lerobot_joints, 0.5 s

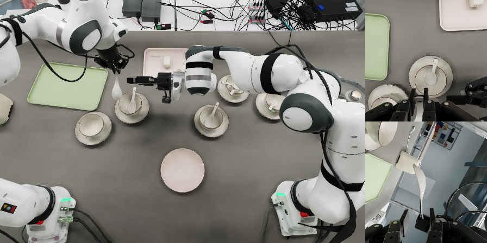R joints 28 43 21 -94 120 130 91, 466 183 256, 3 100 0, -46 1 89, 36. L joints -18 5 -12 -113 1 118 -29, 502 239 276, 1 0 -100, -3 -100 0, 16. Camera -52 2 1039, 39 -4 -92, -3 -100 3
{"right_j1.pos": 28.5, "right_j2.pos": 42.9, "right_j3.pos": 20.9, "right_j4.pos": -93.6, "right_j5.pos": 120.4, "right_j6.pos": 130.2, "right_j7.pos": 91.3, "right_grip.pos": 40, "left_j1.pos": -18.4, "left_j2.pos": 5.0, "left_j3.pos": -11.5, "left_j4.pos": -112.9, "left_j5.pos": 1.3, "left_j6.pos": 118.2, "left_j7.pos": -28.6, "left_grip.pos": 18}

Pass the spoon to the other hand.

{"right_j1.pos": 28.5, "right_j2.pos": 42.9, "right_j3.pos": 20.9, "right_j4.pos": -93.6, "right_j5.pos": 120.4, "right_j6.pos": 130.2, "right_j7.pos": 91.3, "right_grip.pos": 41, "left_j1.pos": -16.8, "left_j2.pos": 7.6, "left_j3.pos": -13.2, "left_j4.pos": -110.7, "left_j5.pos": 1.6, "left_j6.pos": 117.3, "left_j7.pos": -28.6, "left_grip.pos": 0}
